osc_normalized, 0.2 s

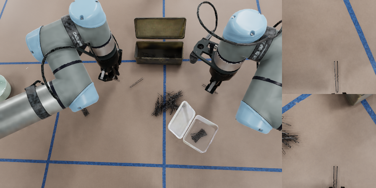R 468 -180 32, 0 0 -100, 81 -58 0, 16. L 512 172 48, 0 1 -100, 93 -38 0, 15. Camera 160 -4 706, 38 11 -92, 3 -99 -10

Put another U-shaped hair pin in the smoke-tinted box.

[0.001, -0.001, -0.026, 0.000, 0.000, 0.000, 0.65, -0.005, -0.011, 0.010, 0.000, 0.000, 0.000, 0.65]
